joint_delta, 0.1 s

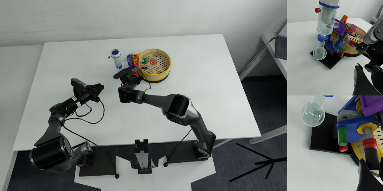R joints 59 123 -94 -58 63 62, 383 30 127, 77 -18 -61, 20 -85 50, 20. L joints 22 70 -27 86 -62 -67, 296 200 205, 68 -68 -27, -64 -74 22, 15. Camera -144 -4 924, 46 -1 -89, -6 -100 -1

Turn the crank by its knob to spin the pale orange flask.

R498496503499501499490 L500500500500500500501
